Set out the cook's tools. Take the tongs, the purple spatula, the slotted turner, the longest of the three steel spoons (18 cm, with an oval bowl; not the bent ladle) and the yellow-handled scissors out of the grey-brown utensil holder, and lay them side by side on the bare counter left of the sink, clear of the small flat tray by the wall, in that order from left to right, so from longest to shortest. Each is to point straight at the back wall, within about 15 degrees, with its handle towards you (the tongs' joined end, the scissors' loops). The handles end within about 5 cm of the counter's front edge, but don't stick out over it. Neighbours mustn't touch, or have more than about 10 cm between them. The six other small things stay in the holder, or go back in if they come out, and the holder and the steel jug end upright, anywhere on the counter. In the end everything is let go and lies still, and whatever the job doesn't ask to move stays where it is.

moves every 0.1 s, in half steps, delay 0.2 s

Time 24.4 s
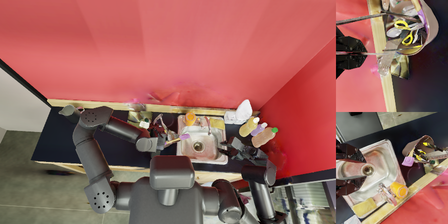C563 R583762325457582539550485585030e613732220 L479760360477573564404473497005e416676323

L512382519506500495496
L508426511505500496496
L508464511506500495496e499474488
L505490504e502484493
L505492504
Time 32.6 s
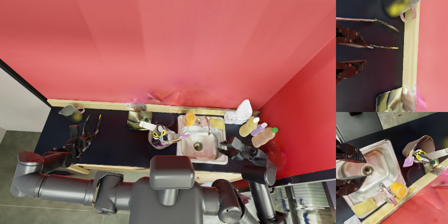C563 R583762325457582539550485585030e613732220 L373794354507575566600495496031e373673268

L558432514520476497500
L558434511522476496500
L535460506512486496500
L517490500
L498500501
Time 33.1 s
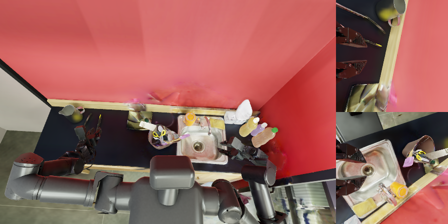C563 R583762325457582539550485585030e613732220 L385777357492562578598492517031e374668265

hold
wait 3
L514504502500504500500e497506500
L552512506501514494500e494520499
L607522512501528484500e489540498
L658528510503542478500e486562498
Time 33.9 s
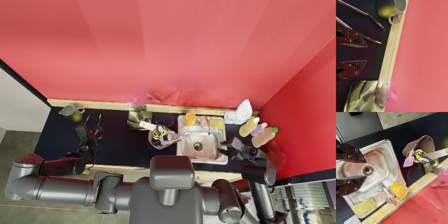C563 R583762325457582539550485585030e613732220 L389777358494562578598490515031e374670265

L698524506505554474500e487580500
L726518494507562472500e490598500
L738502483511568472500e496612501
L740490469514570472500e505622504
L728480460517570477500e517628510
